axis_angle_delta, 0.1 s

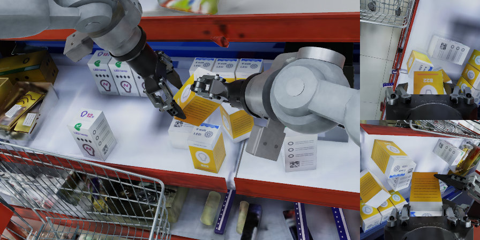R 560 -22 223, 60 65 -46, -27 72 64, 54. L 550 25 204, 22 -29 -93, 96 21 16, 72. Camera -3 -188 705, 68 28 -68, 20 -96 -20

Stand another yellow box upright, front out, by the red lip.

right position: -0.2 0.3 0.5; rotation: 0.64 -0.09 0.77 0.2; gripper: 5.0
left position: 0.1 -0.2 -0.5; rotation: -0.43 0.85 0.30 0.3; gripper: 7.3
